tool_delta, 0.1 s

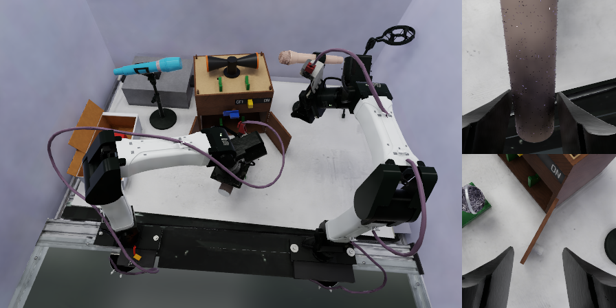R 225 591 549, -68 54 49, 55 -7 83, 47. L 11 720 355, 13 93 34, 92 2 -40, 41. Camera 849, 2 85 53, 100 -2 0

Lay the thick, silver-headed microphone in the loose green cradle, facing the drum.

R500500500500500500501 L521505504510504472459
